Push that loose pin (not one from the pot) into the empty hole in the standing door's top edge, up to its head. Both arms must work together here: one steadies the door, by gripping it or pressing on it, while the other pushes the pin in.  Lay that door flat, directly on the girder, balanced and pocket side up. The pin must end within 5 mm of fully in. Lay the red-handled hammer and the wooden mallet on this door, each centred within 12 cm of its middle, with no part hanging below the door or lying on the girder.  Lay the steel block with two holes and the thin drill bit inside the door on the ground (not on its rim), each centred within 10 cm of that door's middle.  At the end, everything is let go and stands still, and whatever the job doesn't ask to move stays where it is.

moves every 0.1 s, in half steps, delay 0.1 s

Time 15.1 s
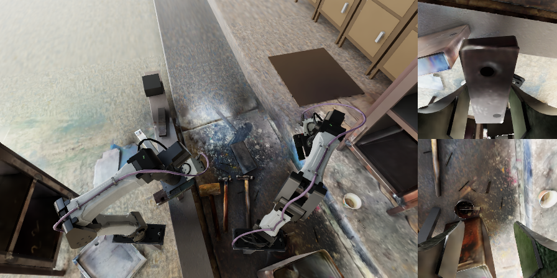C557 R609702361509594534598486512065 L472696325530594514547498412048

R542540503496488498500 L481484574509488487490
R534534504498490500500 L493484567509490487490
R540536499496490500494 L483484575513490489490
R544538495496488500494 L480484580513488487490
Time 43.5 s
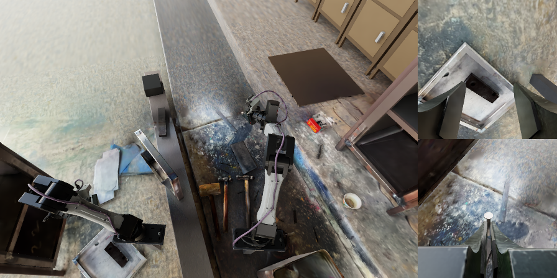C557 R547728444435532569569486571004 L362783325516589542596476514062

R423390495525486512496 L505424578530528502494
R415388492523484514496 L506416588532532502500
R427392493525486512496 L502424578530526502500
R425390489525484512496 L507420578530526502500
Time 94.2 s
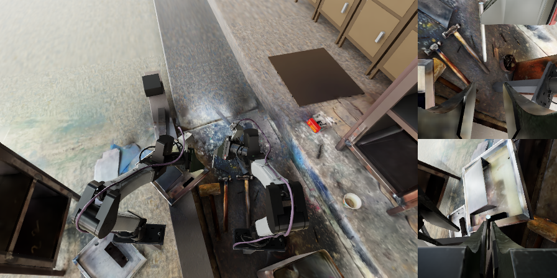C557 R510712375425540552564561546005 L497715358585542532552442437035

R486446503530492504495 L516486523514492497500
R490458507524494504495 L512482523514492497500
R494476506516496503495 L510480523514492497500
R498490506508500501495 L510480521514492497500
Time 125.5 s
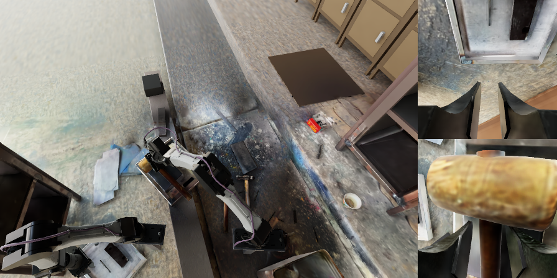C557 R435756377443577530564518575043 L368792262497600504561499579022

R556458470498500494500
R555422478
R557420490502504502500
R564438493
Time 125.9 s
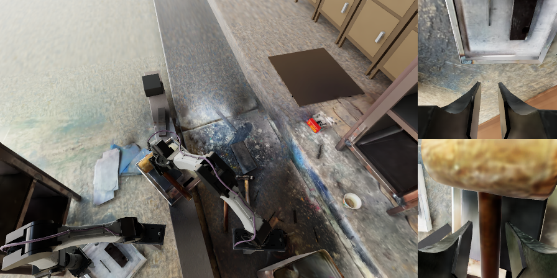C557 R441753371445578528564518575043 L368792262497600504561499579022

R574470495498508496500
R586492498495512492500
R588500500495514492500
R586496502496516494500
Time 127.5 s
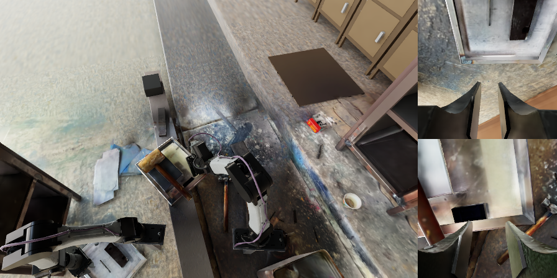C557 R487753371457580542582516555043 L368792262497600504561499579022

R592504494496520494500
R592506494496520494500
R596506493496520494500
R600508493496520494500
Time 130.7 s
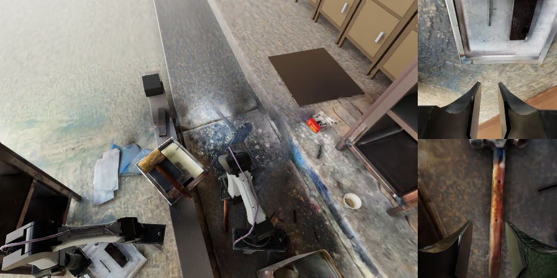C557 R528805359492583555599511498043 L368792262497600504561499579022

R519542479492506495500
R518540477489506493500
R520540475489506493500
R520540475489506493500
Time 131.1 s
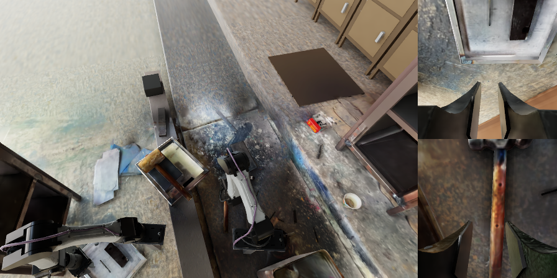C557 R528809360492582556599511498043 L368792262497600504561499579022

R520540471487506493500
R522538470487506493500
R520530471487506493500
R520526471487506493500
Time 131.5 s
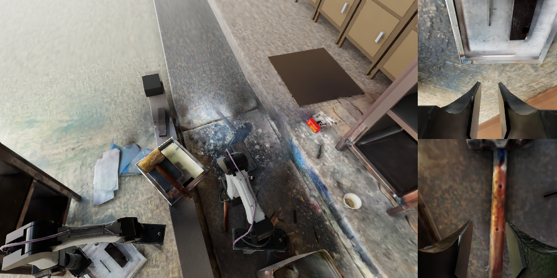C557 R527811361492582556599512498043 L368792262497600504561499579022

R520524471487506493500
R522524470487506493500
R522524468487506493500
R520522471487504493500
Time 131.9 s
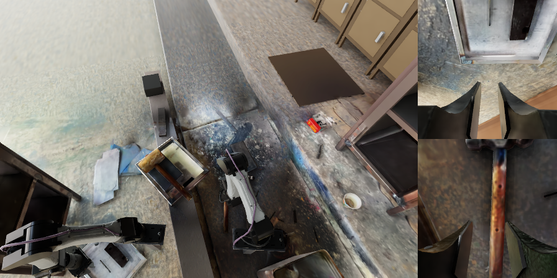C557 R528812360492583556599511497043 L368792262497600504561499579022

R516516477490502495500
R511510483492502495500
R509508485492502497500
R507506489494500496500
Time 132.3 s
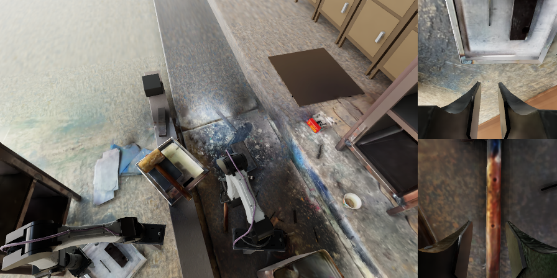C557 R529813358494584554599509496043 L368792262497600504561499579022

R504504494
hold
hold
hold
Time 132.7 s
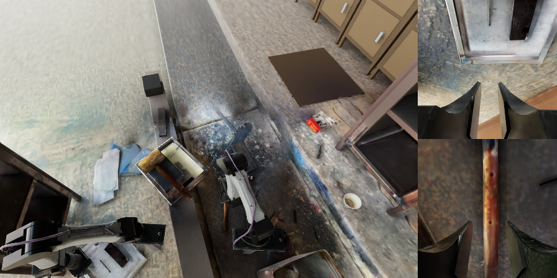C557 R530814357496586552600508495043 L368792262497600504561499579022

hold
R501516508
R501532512
R501542514
R503540512
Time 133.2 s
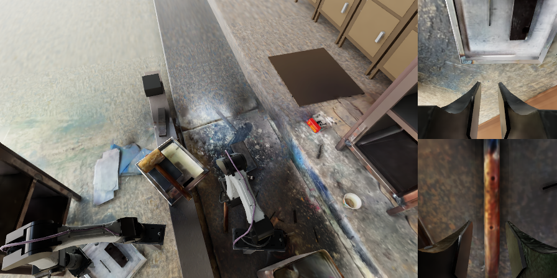C557 R529817358496585552600508495043 L368792262497600504561499579022

R503530514
R501526516
R499526514
R501526512
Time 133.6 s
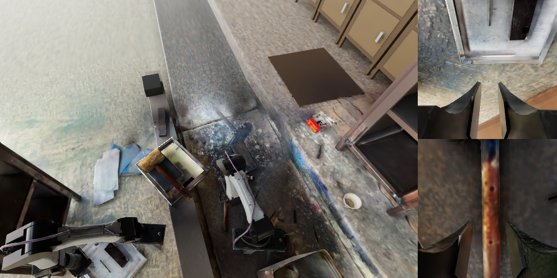C557 R529823361496585553600508494043 L368792262497600504561499579022

R502518504
R502510498
R502506494
R500504494
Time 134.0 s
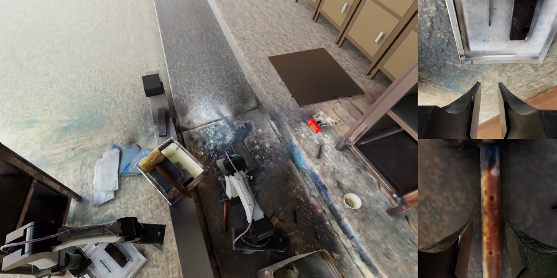C557 R530825363496585553600508494043 L368792262497600504561499579022

R500504494498496502460
R500504494498496502460
R500504496498496502474
R498502496498496502477
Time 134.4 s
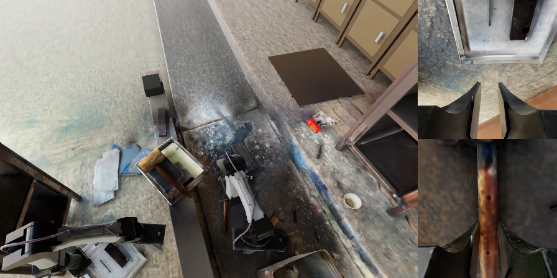C557 R530825362497585552600507495024 L368792262497600504561499579022

R498502496498496502477
R498502496500498502477
R498482496
R498462496
R496442500
R494424504
R486410523506498506490
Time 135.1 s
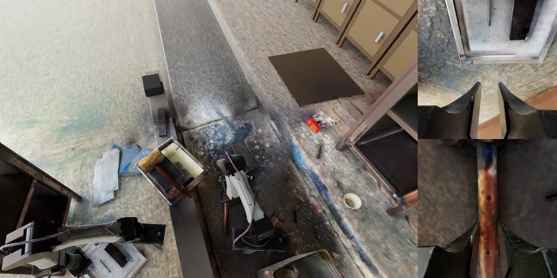C557 R532824358498587549600505495024 L368792262497600504561499579022

R475400548515498509490
R472416560519498511490
R474436554517498511490
R479458542515498509490
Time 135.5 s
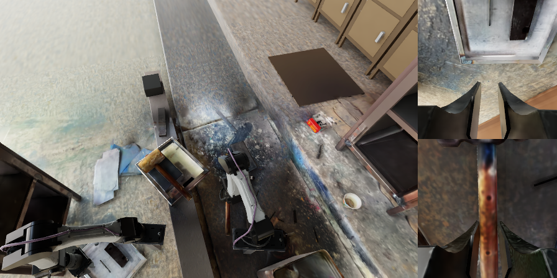C557 R532815358498588548600505495024 L368792262497600504561499579022

R482466531511498507490
R482464535513498507490
R483464537513498509490
R483466537515498509490
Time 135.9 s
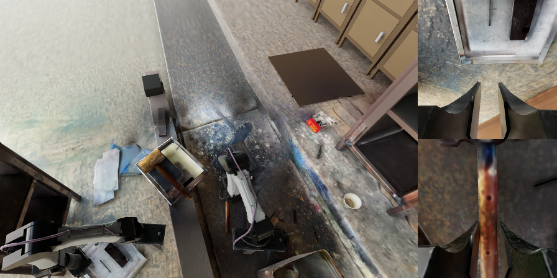C557 R532815358498588547600505495024 L368792262497600504561499579022

R484472535513500507490
R488482527510500505490
R491490517508500503490
R493494513506500502490
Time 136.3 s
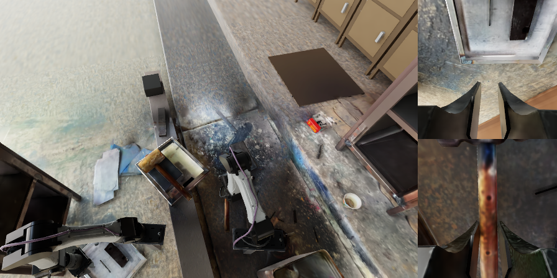C557 R530811361496586550600507496024 L368792262497600504561499579022

R495496508
R494496506
R496496506
R498498504
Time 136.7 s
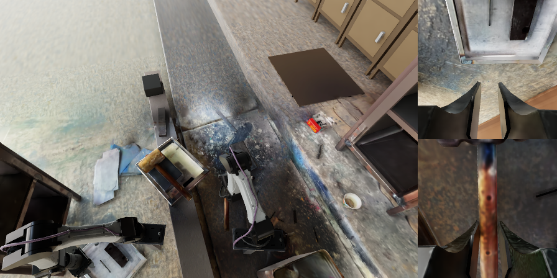C557 R530811362495586552600508496024 L368792262497600504561499579022

hold
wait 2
R504480504500498500490
R507458508500496500490
R507442508500494500490
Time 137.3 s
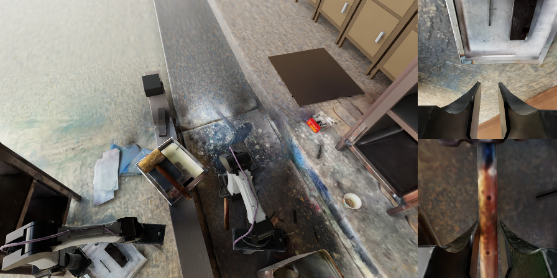C557 R530808363495585553600508496024 L368792262497600504561499579022

R508440505496492498490
R514450495492490497490
R517458485488490495490
R516462477484488495490
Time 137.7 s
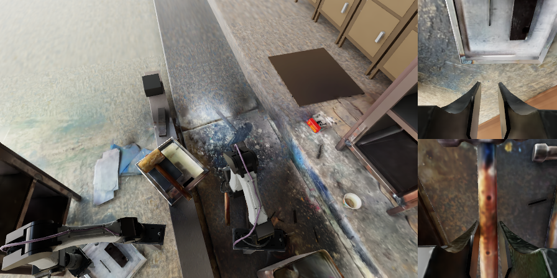C557 R530796367493582557600509499024 L368792262497600504561499579022

R516464475482488495490
R514462477484488495490
R515460479484490497490
R515460479484490497490
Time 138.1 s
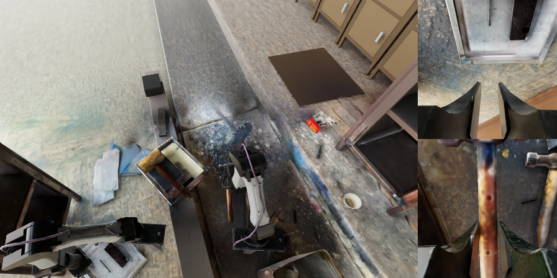C557 R531787368492582556600508503024 L368792262497600504561499579022

R514460477484488497490
R514458477484488495490
R514458477484488495490
R512456477482488495490
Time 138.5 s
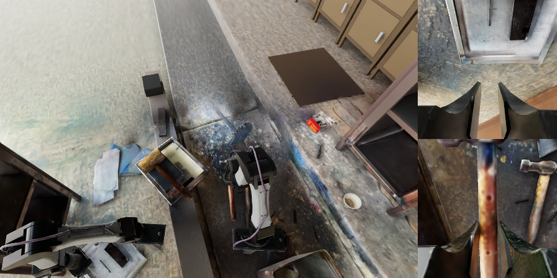C557 R533778369490583556600507506024 L368792262497600504561499579022

R515454479482488497490
R511448483482486497490
R507440491484486497490
R492428503486482497490
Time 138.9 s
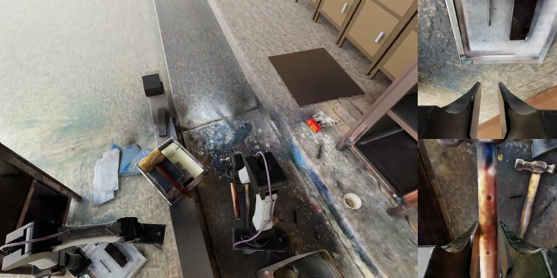C557 R535769368490584553599506510024 L368792262497600504561499579022

R481418511488478499490
R465422517488474499490
R453434515486472497490
R439454510484472495490
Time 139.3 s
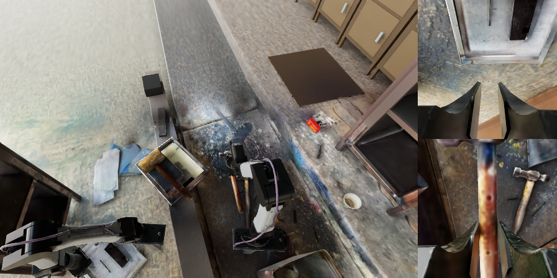C557 R533756373487584552598505517024 L368792262497600504561499579022

R426466505482470495490
R420478506482470497490
R421492512482472497490
R423508511482474495490
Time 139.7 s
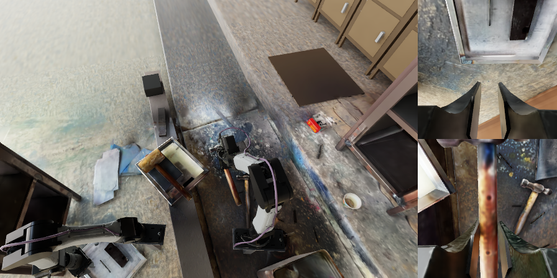C557 R522747377481585550595504530024 L368792262497600504561499579022

R422518507479474493490
R424516505481474493490
R426514509481476493490
R429510511484476495490
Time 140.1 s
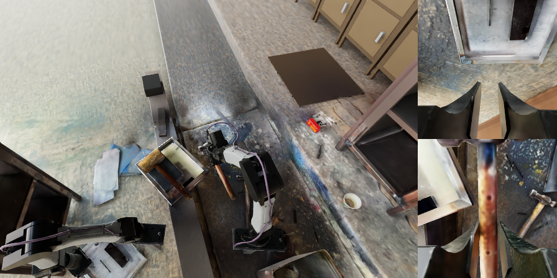C557 R510747381477586545591503541024 L368792262497600504561499579022

R431512511484478495490
R434514507483478493490
R436516503483478493490
R440516500483478493490
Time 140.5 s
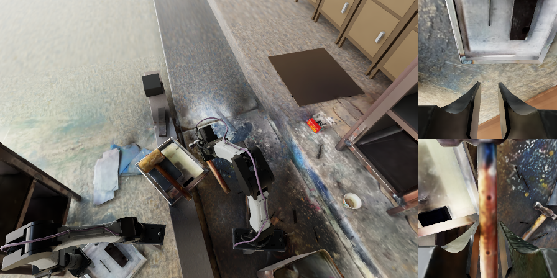C557 R499746386474587542587502549024 L368792262497600504561499579022

R442516500483478493490
R444516500483480493490
R446516500483480493490
R448520498483480493490
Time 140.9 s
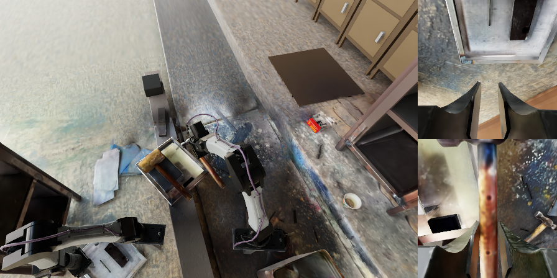C557 R490745389472588539583502556024 L368792262497600504561499579022

R450522496483482493490
R450524496483482493490
R449526494483484493490
R451528493483484493490
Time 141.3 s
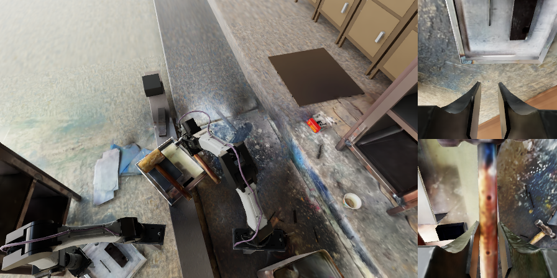C557 R481745392470588536579501561024 L368792262497600504561499579022

R451530493483486493490
R453534491483488493490
R455538491485490493490
R471534484485492493490
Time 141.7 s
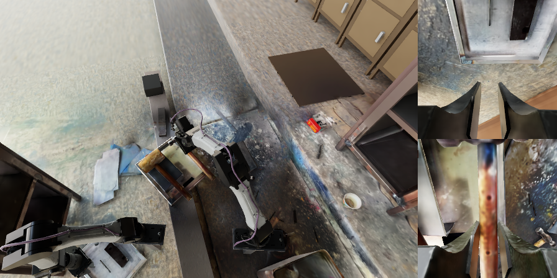C557 R473746395469589535576501565024 L368792262497600504561499579022

R475536484485494493490
R477534486485496493490
R475534490488496495490
R479532487488498495490
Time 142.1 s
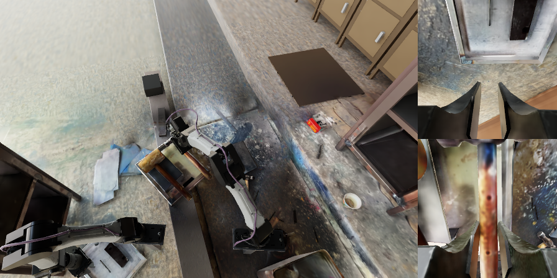C557 R469748395469589533575501567024 L368792262497600504561499579022

R485532485487498493490
R485530487488498495490
R485530489488500495490
R485530487488500495490
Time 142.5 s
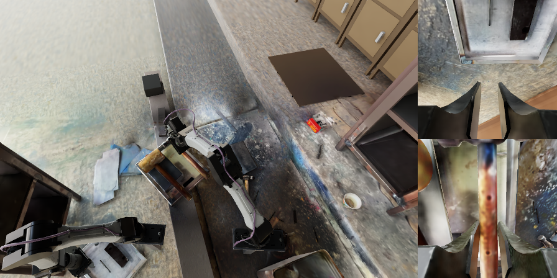C557 R466749396468589533574501568024 L368792262497600504561499579022

R485532487487500493490
R489530483487500493490
R495528482487500493490
R501526480487502493490
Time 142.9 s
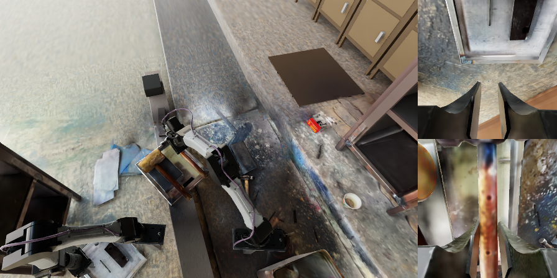C557 R463750397468589532573502568024 L368792262497600504561499579022

R503524482488502495490
R503524484488502495490
R503524484488500495490
R503522486490500495490
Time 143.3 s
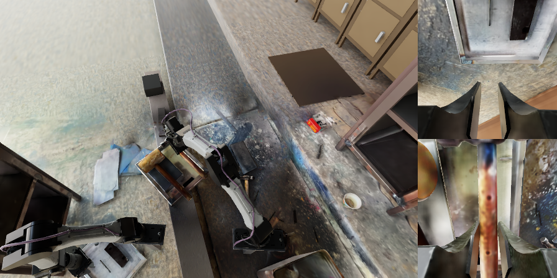C557 R463751396468589532574502568024 L368792262497600504561499579022

R503518486492500495490
R503510488494500496490
R499502492
R498496498
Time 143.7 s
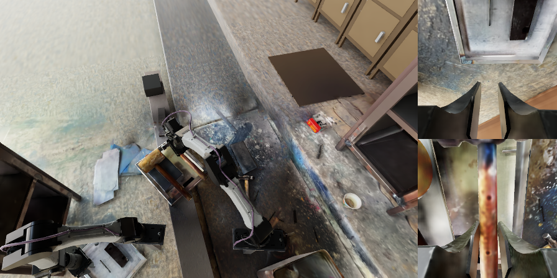C557 R464754395471592528574503567024 L368792262497600504561499579022

R498496502
R498496502
hold
hold
